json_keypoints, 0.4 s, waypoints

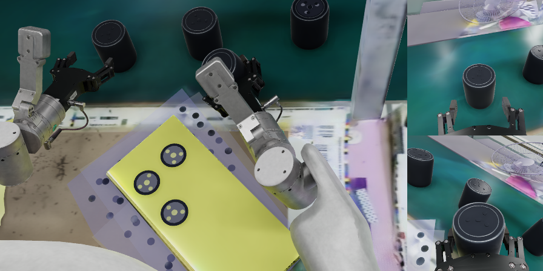R 512 -92 90, 88 39 -27, 47 -80 37, 70. L 554 163 93, 92 -22 -34, -23 -97 0, 70. Camera -19 -197 832, 48 16 -86, 6 -99 -15
{"right": {"points": [406.2, -138.9, 122.2, 490.7, -55.9, 73.2, 532.9, -128.3, 106.3]}, "left": {"points": [443.9, 189.6, 133.6, 543.2, 119.4, 92.9, 564.2, 207.3, 93.1]}}

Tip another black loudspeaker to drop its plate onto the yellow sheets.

{"right": {"points": [443.2, -151.8, 118.8, 542.9, -90.9, 81.9, 561.7, -135.5, 92.4]}, "left": {"points": [443.9, 189.5, 133.7, 543.1, 119.1, 92.9, 564.3, 207.2, 93.1]}}
